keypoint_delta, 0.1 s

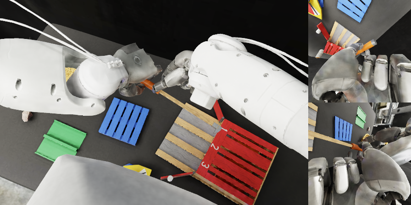R 15 607 279, -62 73 -29, -41 -61 -68, 37, tips -46 -74 196, -44 -119 195, -21 -78 98, -2 -81 93, 17 -87 81. L -22 613 294, 4 99 16, 54 -15 83, 15, tips -41 87 192, -41 111 191, -19 78 100, 0 81 94, 19 84 83. Camera 842, 0 93 36, 100 0 0

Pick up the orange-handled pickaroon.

R497503498502503503498498497t500500500i500500500 L500500500492502487509498513i500500500
